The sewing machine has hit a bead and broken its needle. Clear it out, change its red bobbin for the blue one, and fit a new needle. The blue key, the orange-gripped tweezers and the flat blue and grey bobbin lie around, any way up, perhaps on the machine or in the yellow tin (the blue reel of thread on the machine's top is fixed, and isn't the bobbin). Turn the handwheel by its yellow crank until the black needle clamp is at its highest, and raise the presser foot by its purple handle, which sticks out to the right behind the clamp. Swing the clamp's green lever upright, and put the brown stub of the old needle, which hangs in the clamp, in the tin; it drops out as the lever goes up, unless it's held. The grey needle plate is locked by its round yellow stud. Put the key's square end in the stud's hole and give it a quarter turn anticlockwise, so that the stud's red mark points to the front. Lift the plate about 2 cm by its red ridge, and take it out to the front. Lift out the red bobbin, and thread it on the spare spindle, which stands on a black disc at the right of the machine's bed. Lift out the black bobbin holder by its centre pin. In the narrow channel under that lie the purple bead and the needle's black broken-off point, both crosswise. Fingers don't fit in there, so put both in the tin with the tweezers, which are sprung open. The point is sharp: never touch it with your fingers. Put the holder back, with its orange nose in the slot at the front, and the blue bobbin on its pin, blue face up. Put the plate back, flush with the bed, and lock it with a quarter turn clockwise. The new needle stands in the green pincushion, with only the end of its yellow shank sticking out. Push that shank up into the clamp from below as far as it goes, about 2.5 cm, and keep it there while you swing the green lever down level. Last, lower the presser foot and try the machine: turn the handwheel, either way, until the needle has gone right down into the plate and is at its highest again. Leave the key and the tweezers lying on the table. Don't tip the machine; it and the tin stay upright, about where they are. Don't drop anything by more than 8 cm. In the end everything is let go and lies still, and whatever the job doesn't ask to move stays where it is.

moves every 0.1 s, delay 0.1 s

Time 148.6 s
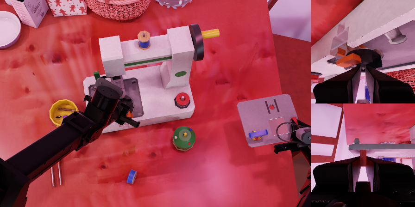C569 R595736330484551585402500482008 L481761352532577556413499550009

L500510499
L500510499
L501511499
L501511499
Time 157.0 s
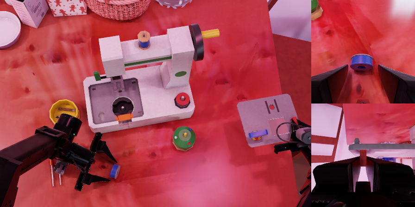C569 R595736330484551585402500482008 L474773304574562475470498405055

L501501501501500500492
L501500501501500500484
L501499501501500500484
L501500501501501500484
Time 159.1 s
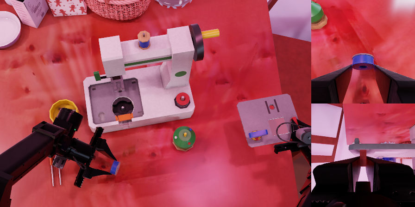C569 R595736330484551585402500482008 L475765306570568478466505406039

L501483520528517518490
L501487523529518519490
L501490525528518520490
L501491527529518520490
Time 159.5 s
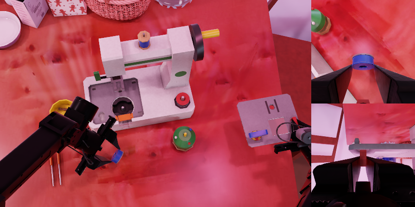C569 R595736330484551585402500482008 L477758314549587492443525422039

L500493529528518521490
L501494531528518521490
L501495534529517522490
L502495537529517522490
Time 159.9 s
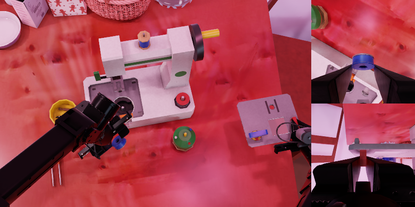C569 R595736330484551585402500482008 L478755324525596515419529449039

L503495541529516523490
L503496544529515524490
L503499545527513523490
L503500545525511522490
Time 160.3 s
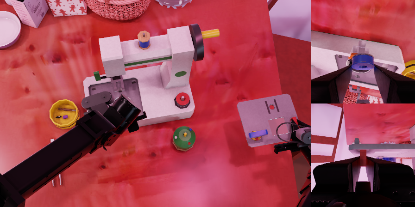C569 R595736330484551585402500482008 L479755337503590544404515476039

L503502539518507515490
L503503533512504509490
L501504523507502503490
L499505516505500501490
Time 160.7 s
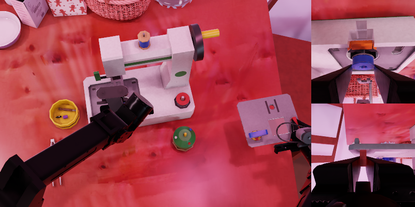C569 R595736330484551585402500482008 L480758349492580559401500487039

L499502509503499500490
L499500506
L499498505
L499498504
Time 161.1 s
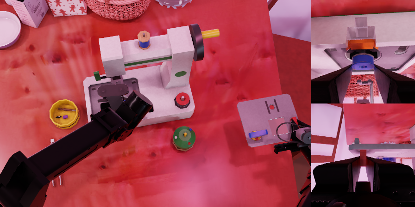C569 R595736330484551585402500482008 L479759351492579560401499487039

L500498504
L500498504
L500498504
L500498504
L500498504
L500498503
L500498503
L500499502
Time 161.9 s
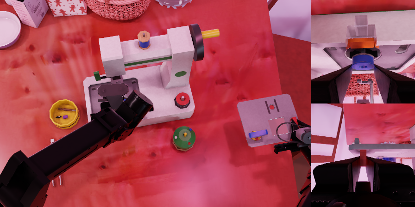C569 R595736330484551585402500482008 L479759352491579561401499487039

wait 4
L500502500499500499490
L500504499497500499490
L501506498497500499490
L501507497497501499490
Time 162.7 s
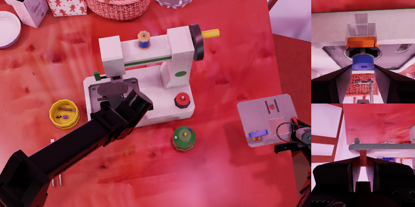C569 R595736330484551585402500482008 L479760352491579561401499486039

L501507497
L501507497
L501507498
L502507499
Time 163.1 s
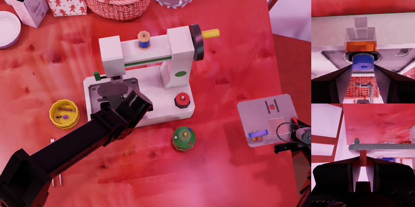C569 R595736330484551585402500482008 L479761352492580560401499487039

L502509499
L501510498
L501511498
L501510499
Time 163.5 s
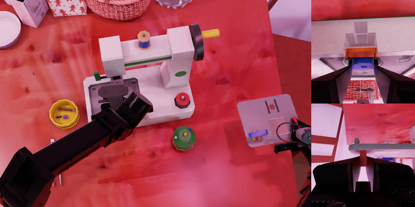C569 R595736330484551585402500482008 L479764352491580560401499487039

L502507499
L502503499
L501502498
L501502498
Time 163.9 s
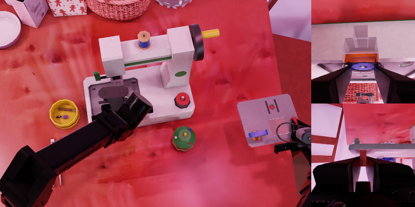C569 R595736330484551585402500482008 L479766352492580560401500487039

L501502498
L501502498
L501502498
L501502498
L501502498
L501502498
L501502498
L501502498
L501502498
R483500500 L501501499
R467501500 L500500500
R458502501 L500500499499500500514
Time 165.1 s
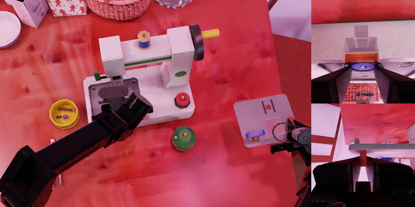C569 R590736330483551585402501480008 L479766352492580560401500487039

R458504502 L500500499499500500505
R459505503500503501492
R460505503501504501492
R460504504501505501492 L499486498
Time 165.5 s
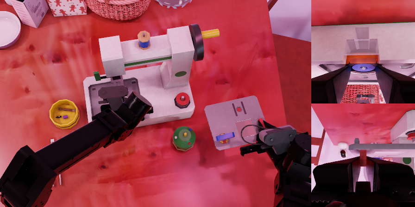C569 R571738330481551584403500477008 L480766352493581559401501487044

R461503504501505500492 L500474494
R462503505502506500492 L492464486504500501512
R461503506503506500492 L482461479506501501512
R461502507503506501492 L467466473509502502517
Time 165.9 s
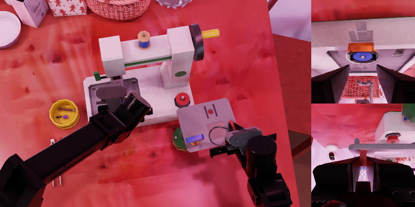C569 R553742330480553583403500477008 L478757347495580559401501489052

R461500508504506501492 L458471470511503502511
R461499509504505501492 L455474471512503502514
R460497510505505502492 L455475472513503502509
R459498510505506502492 L456478474513503502506
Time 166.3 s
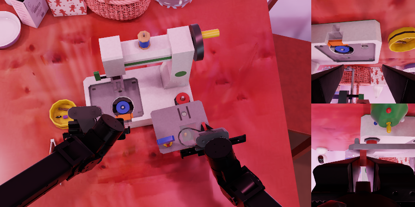C569 R535746330481554582403501477008 L463748333497574567400501494072

R459499510504506502492 L458480475512503502500
R460499511504506502492 L467484482510503502500
R460500511504505502492 L475487488509502502500
R460501512504505502492 L487492496506500501500
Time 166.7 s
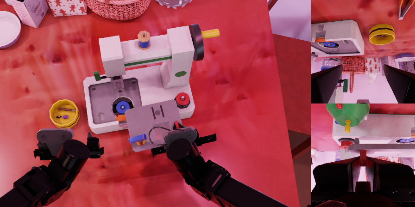C569 R516748332481554582403500477008 L449743323500565576400501499075

R459502513504505501492 L495493501504499501500
R461503514504505501492 L498494503503499500500
R463505515504505501492 L497494503503499500500
R474505516504505501492 L498494503
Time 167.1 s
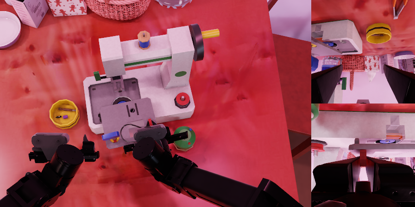C569 R498752335481553582403500478008 L448742322500564577400500500075

R483503515504504500492 L499495502
R495499511504505500492 L499495502
R501496507504504500492 L499495502
R504495505503504500492 L499494502
